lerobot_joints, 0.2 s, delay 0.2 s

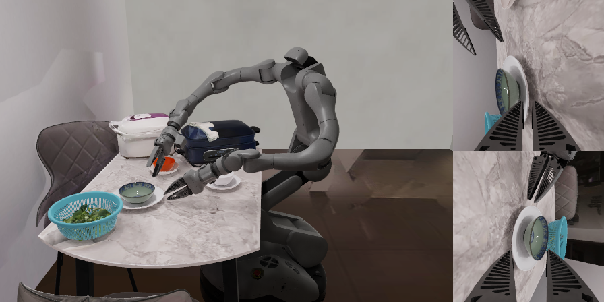R joints 4 -50 -99 -82 -14 15 9, 702 -36 96, 55 65 -52, 34 40 85, 67. L joints 56 48 29 -101 42 -2 -31, 668 144 44, 74 -42 -53, -46 26 -85, 17. Camera 964 1688 810, -32 -88 -34, -94 34 0
{"right_j1.pos": 4.1, "right_j2.pos": -50.5, "right_j3.pos": -98.8, "right_j4.pos": -81.9, "right_j5.pos": -13.9, "right_j6.pos": 14.8, "right_j7.pos": 8.7, "right_grip.pos": 55, "left_j1.pos": 56.1, "left_j2.pos": 47.8, "left_j3.pos": 29.2, "left_j4.pos": -100.8, "left_j5.pos": 42.0, "left_j6.pos": -2.4, "left_j7.pos": -31.0, "left_grip.pos": 14}

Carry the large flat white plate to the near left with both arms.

{"right_j1.pos": 1.9, "right_j2.pos": -48.1, "right_j3.pos": -99.6, "right_j4.pos": -78.3, "right_j5.pos": -15.6, "right_j6.pos": 15.1, "right_j7.pos": 6.1, "right_grip.pos": 24, "left_j1.pos": 54.1, "left_j2.pos": 45.9, "left_j3.pos": 30.8, "left_j4.pos": -97.9, "left_j5.pos": 42.9, "left_j6.pos": -3.0, "left_j7.pos": -30.4, "left_grip.pos": 14}
